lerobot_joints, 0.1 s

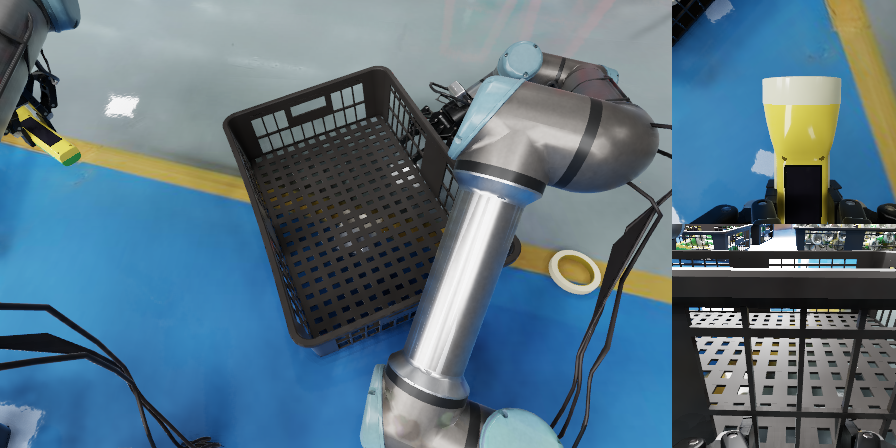R joints 63 -41 60 -61 -52 29, 672 -258 96, -24 82 -53, 96 28 0, 59. L joints 98 -77 81 -94 -90 -222, 561 462 283, 0 1 -100, 76 -65 -1, 35. Camera -45 9 794, 59 -8 -81, -9 -100 3
{"right_j1.pos": 63.2, "right_j2.pos": -40.9, "right_j3.pos": 60.0, "right_j4.pos": -61.4, "right_j5.pos": -51.9, "right_j6.pos": 29.2, "right_grip.pos": 68, "left_j1.pos": 97.7, "left_j2.pos": -77.0, "left_j3.pos": 81.1, "left_j4.pos": -93.8, "left_j5.pos": -89.7, "left_j6.pos": -221.9, "left_grip.pos": 40}

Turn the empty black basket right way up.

{"right_j1.pos": 62.7, "right_j2.pos": -36.9, "right_j3.pos": 57.8, "right_j4.pos": -58.3, "right_j5.pos": -51.1, "right_j6.pos": 25.8, "right_grip.pos": 21, "left_j1.pos": 97.7, "left_j2.pos": -77.0, "left_j3.pos": 81.1, "left_j4.pos": -93.8, "left_j5.pos": -89.7, "left_j6.pos": -221.9, "left_grip.pos": 0}
